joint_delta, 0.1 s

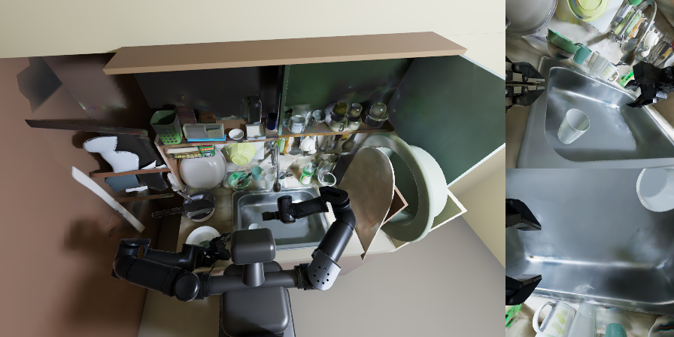R joints -100 -44 121 -129 -63 72 -18, 436 -215 192, 54 -10 -83, 84 7 54, 62. L joints 81 108 23 -149 16 24 44, 297 129 218, 75 -56 -36, -59 -31 -75, 4. Camera -126 0 1343, 63 -3 -78, -7 -100 -1

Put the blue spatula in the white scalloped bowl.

R500500500500500500500501 L504501498504502500499496
